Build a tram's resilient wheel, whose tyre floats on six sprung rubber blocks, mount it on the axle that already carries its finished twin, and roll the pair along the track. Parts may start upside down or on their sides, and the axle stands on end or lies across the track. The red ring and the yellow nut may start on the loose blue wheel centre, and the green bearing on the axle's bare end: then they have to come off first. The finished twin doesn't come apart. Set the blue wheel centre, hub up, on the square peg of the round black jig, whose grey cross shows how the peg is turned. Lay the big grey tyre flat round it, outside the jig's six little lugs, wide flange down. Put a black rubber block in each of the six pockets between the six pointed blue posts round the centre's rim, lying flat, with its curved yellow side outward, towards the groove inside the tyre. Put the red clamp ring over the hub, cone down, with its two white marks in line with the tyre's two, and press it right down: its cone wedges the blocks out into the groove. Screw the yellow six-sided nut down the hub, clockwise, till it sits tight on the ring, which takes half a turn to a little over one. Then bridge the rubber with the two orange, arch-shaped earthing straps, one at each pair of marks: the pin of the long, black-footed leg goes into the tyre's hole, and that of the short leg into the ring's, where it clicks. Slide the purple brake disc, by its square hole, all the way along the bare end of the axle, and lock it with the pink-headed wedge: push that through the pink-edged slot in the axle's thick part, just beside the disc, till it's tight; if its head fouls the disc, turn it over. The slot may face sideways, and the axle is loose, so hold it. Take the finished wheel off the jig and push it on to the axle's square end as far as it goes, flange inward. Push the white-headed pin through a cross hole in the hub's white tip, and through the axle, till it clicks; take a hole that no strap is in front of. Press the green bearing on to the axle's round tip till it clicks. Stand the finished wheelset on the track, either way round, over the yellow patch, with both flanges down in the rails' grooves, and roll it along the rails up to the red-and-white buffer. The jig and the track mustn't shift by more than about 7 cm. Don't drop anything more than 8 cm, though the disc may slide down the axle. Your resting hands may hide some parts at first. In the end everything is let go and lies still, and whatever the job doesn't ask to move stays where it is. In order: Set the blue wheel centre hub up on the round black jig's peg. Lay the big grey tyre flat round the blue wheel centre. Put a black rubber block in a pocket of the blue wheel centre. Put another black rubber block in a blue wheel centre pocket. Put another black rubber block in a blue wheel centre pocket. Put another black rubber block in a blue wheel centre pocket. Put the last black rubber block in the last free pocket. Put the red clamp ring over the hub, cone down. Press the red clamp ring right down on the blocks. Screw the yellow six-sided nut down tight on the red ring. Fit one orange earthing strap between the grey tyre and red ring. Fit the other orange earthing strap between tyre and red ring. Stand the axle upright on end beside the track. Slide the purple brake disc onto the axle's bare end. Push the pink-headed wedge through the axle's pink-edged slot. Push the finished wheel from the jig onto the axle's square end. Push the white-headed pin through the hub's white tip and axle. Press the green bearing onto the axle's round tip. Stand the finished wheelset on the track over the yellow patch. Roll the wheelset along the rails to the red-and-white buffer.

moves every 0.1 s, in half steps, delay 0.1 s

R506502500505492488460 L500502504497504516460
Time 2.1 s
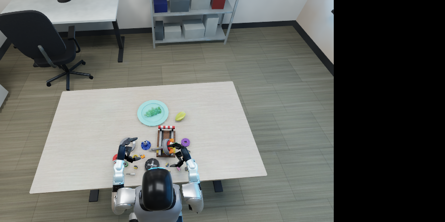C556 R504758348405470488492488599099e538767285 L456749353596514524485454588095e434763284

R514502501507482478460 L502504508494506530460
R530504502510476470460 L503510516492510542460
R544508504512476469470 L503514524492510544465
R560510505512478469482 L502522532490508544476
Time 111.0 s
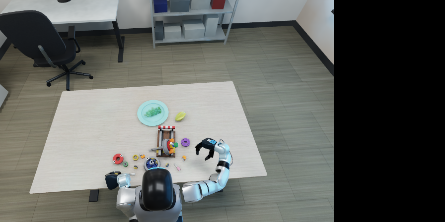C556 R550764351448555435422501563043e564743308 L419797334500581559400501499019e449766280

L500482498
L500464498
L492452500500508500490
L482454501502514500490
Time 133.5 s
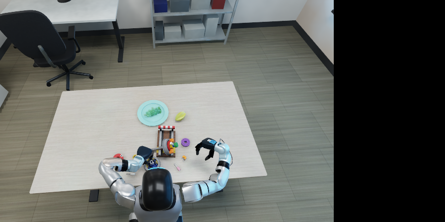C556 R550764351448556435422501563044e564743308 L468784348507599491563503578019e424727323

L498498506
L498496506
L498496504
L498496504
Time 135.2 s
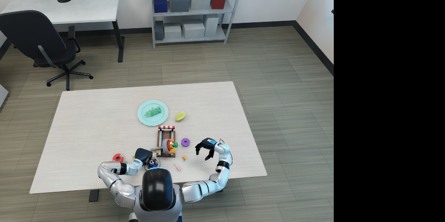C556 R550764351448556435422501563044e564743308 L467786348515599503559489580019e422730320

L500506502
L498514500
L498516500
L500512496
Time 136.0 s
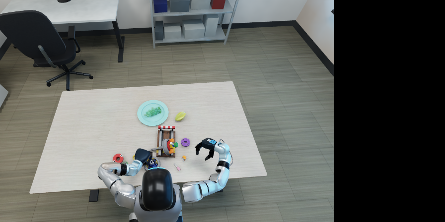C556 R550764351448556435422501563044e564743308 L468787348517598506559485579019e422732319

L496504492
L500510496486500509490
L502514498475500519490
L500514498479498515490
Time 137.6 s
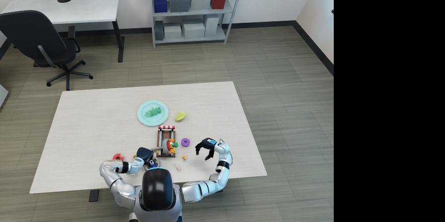C556 R550764351448556435422501563044e564743308 L469787348511599497560496580019e424730322

L496504496498498502490
L498496498500500500490
L498492496494498504490
L496490496488498507490
L498494496490498505490
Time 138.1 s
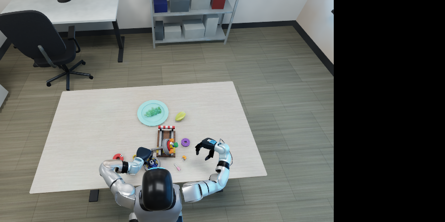C556 R550764351448556435422501563044e564743308 L468786349509600496560498580019e424730322

L498500496494500502490
L498502496
hold
hold
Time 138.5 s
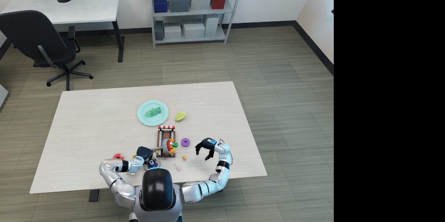C556 R550764351448556435422501563044e564743308 L468785348507600493560501580019e424729322

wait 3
L498504498506498494490
L496504496515498489490
L496504496523500485490
L500498498527502483490
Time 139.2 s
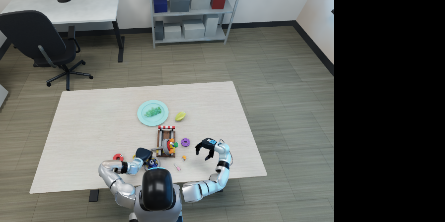C556 R550764351448556435422501563044e564743308 L467787347511599497559496581019e423730321

L502504500519502489490
L504510500510502495490
L502510502
L500506500
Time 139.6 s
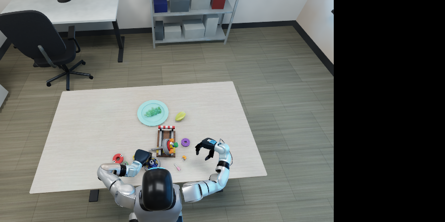C556 R550764351448556435422501563044e564743308 L467787347517598507559484579019e421732319

L500504498
L496504494
L494504492
L494504492
L498504494
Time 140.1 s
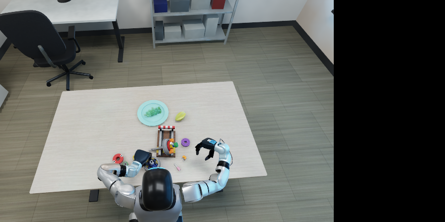C556 R550764351448556435422501563044e564743308 L467788347517598508559484579019e421733318

L498504494
L498504494
L498504494
L498506494
L498506494
L498506496
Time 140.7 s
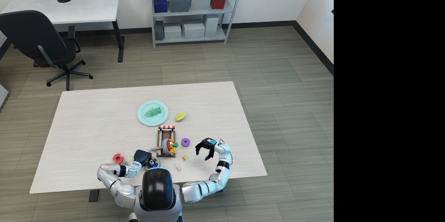C556 R550764351448556435422501563044e564743308 L467787347518598508559483579019e421732318

L498506494
L498506494
L498506496
L498506496
L498506494
L498506494
L498506496
L500508496490500505490
L500510496483500511490
L500512498479500515490
L500514500479498515490
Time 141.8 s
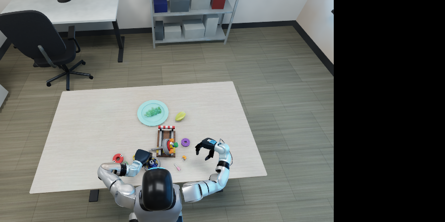C556 R550764351448556435422501563044e564743308 L467788347515599503560489579019e422732319

L498512498485498511490
L496508498494498506490
L494506498
L494506498
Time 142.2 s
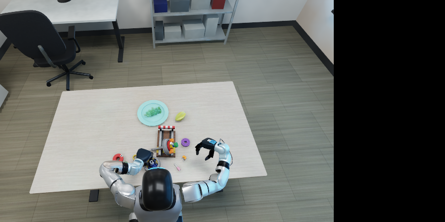C556 R550764351448556435422501563044e564743308 L468788347510599497560496580019e424731321

L494506498
L494506498
L494506498
L494504498
L496504498
L496504498
L496504498
L496504498
L496504498
L496504498
L496504498
L496504498
L498502498
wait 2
L500502498498500502514
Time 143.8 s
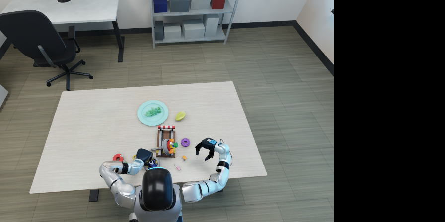C556 R550764351448556435422501563044e564743308 L467789347510599497560496580019e424731321

L500502498498500502509
L500500498498500500506
hold
hold
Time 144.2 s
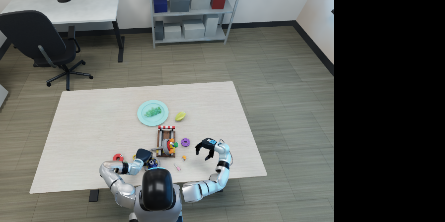C556 R550764351448556435422501563044e564743308 L467789347508600497560498580020e424731321

hold
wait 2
L502500500500500500513
L502500500500500500513
L502500500500500500511
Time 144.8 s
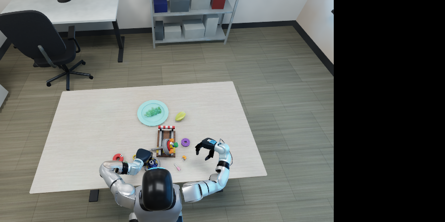C556 R550764351448556435422501563044e564743308 L467789347509600496560498580022e424731321

L502500498500500500509
L502500498500500500508
L502500500500500500508
L502500500500500500507
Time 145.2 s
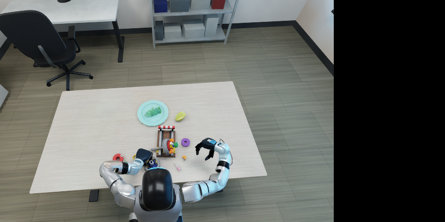C556 R550764351448556435422501563044e564743308 L467789347509600496560498580025e424731321

L500482500500500500507
L498462500500500500507
L494448502502508498507
L494442504504516496506
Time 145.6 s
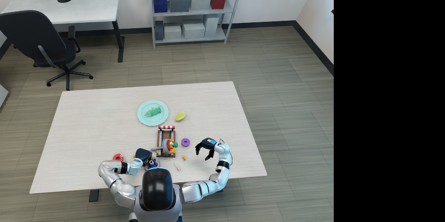C556 R550764351448556435422501563044e564743308 L465786346507600494559501580026e422728321

L484446501504530496507
L476454495502542498507
L470464492500548498506
L468472490500550498506
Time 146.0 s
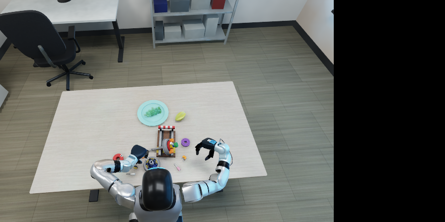C556 R550764351448556435422501563044e564743308 L460777347506600493571500571028e417718317

L464480490500550498505
L462484490500550498505
L462490490500550500505
L462494490502550500505
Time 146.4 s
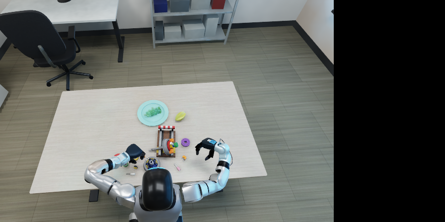C556 R550764351448556435422501563044e564743308 L452774345504599490588501548028e414713312

L464500492502548498505
L466504494502546498505
L474512497500546500505
L478518495500544500505
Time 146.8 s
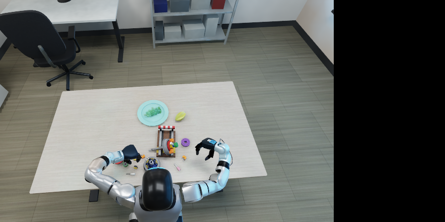C556 R550764351448556435422501563044e564743308 L445775343501599489598502520028e414714313

L484524497500544500505
L488528497500542500505
L500532500500542500505
L506532502502538500505
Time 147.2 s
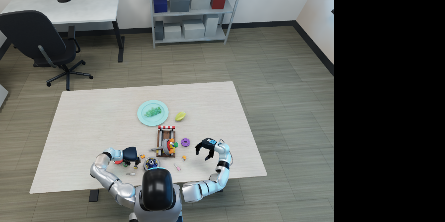C556 R550764351448556435422501563044e564743308 L443780342497599488600502492028e418718318

L506524504502526500505
L502520506502512498505
L500518506502504498505
L502518504502502498505
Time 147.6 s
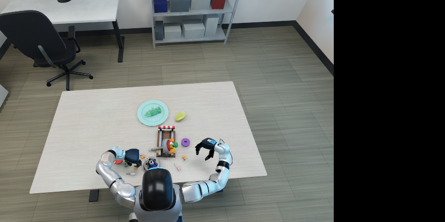C556 R550764351448556435422501563044e564743308 L444785342495599488597502477028e423722323

L502514506502502498505
L502514506502502498505
L502514506502502498505
L502514506502502498505
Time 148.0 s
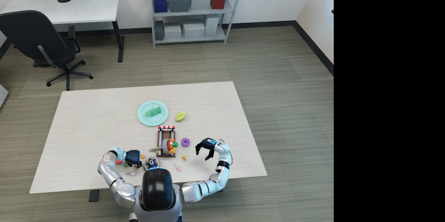C556 R550764351448556435422501563044e564743308 L444788342495599488597502474028e424725323

L502510506502502498505
L500504506502500498505
L500498506502498498505
L502496506502498498505
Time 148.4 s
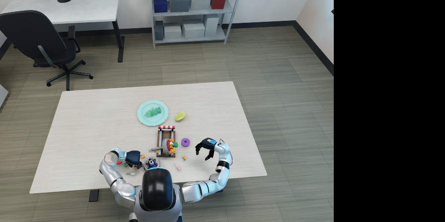C556 R550764351448556435422501563044e564743308 L444790342494599488596502473028e425727324

L502496506502498498505
L502496506500498498505
L502496506500498498505
L502496506502498498505
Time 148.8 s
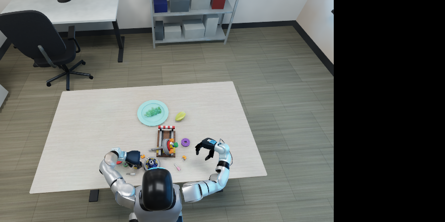C556 R550764351448556435422501563044e564743308 L444790342494599488596503473028e425727324

L504496504502500496505
L504496504502500496505
L504496506502498498505
L502496506500498498505
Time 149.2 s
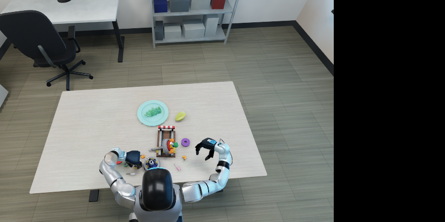C556 R550764351448556435422501563044e564743308 L444790342494599488596502473028e425727324

L502496506500498498505
L502496506502498496505
L504496504502500496505
L504496504502500496505
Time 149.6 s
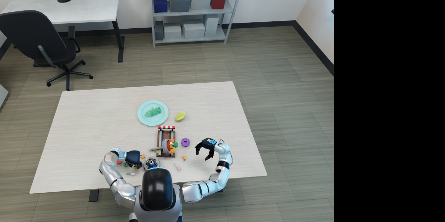C556 R550764351448556435422501563044e564743308 L444790342494599488596503473028e425727324

L502496504500500498505
L502496504500498498505
L503500510502498498505
L505502516502498498505
L503512516502498498505
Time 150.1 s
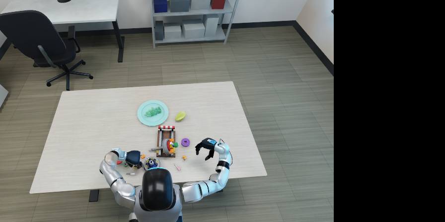C556 R550764351448556435422501563044e564743308 L445791342494599488596502473028e426727324

L499516510500498498505
L496516506500498500505
L496508506502498500505
L498508506502498498505
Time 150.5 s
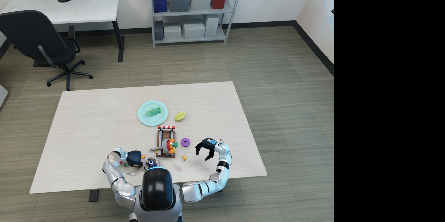C556 R550764351448556435422501563044e564743308 L445794343494599488596502473028e428730325

L500510504502500498505
L498514506502500498505
L500512506502500498505
L498508506502498500505
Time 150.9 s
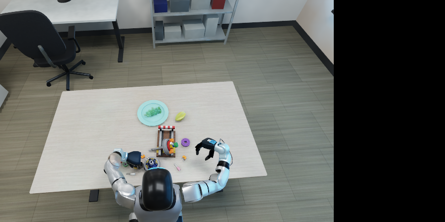C556 R550764351448556435422501563044e564743308 L445796343495599487596501473028e429732325

L498500506502498500505
L498498506502498500505
L500498506502498498505
L500496506502498498479
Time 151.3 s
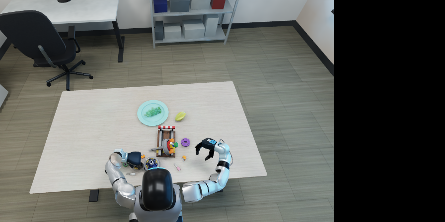C556 R550764351448556435422501563044e564743308 L445797343494599488596502473028e430733325

L500496506502498498479
L500496506502498498486
L500496506502498498493
L502496504502500498493
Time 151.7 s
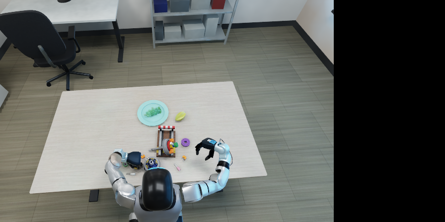C556 R550764351448556435422501563044e564743308 L445797343494599488596502473019e430733325

L502496504502500498493
L502496504
L500496506
L500496506
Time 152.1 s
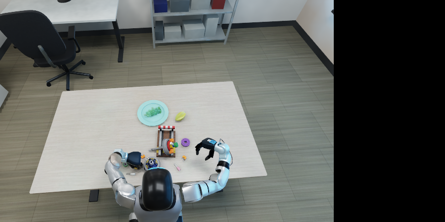C556 R550764351448556435422501563044e564743308 L445797343495599488596502473019e430733325

L500496506
L500496506
L500496506
L500498506
L500496506
L500498506
L502498504
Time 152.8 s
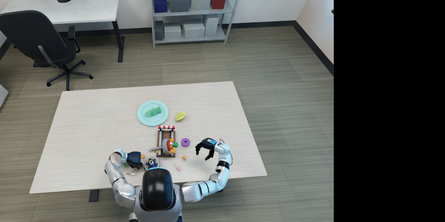C556 R550764351448556435422501563044e564743308 L445797343495599488596502474019e430733325

L502498504
L502496504
L502496504
L502496504
L500496506
L500496506
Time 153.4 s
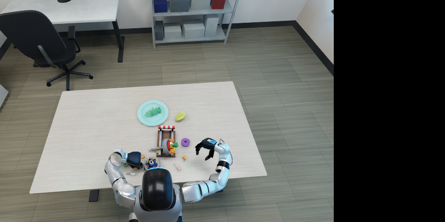C556 R550764351448556435422501563045e564743308 L445797343495599488596502473019e429732325

L500476506
L500456506
L508440496500490498490
L517436485498482496490
L531434476500468494490
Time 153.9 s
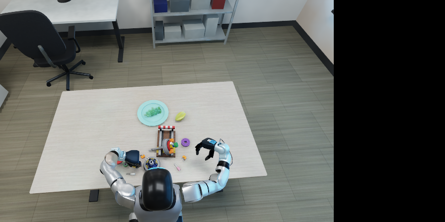C556 R550764351448556435422501563045e564743308 L442790343492599489597505478019e424726323

L547434472500462492490
L563436473500458492490
L573440478500456492490
L577448482502454494490
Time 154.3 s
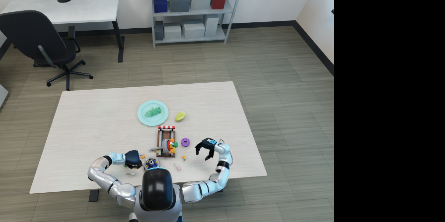C556 R550764351448556435422501563045e564743308 L447780337495599487600505502019e415717314

L577452488502454494490
L578462494502454494490
L576470498502454496490
L572482504502452498490
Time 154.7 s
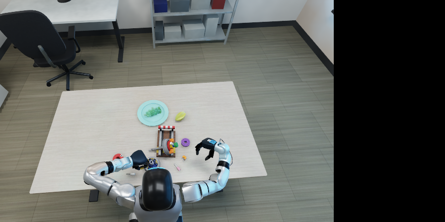C556 R550764351448556435422501563045e564743308 L460773334500599487595504530019e413715311

L566488507502452498490
L557500515504450500490e538564546
L549508523506450500490e548576547
L536518532508452498490
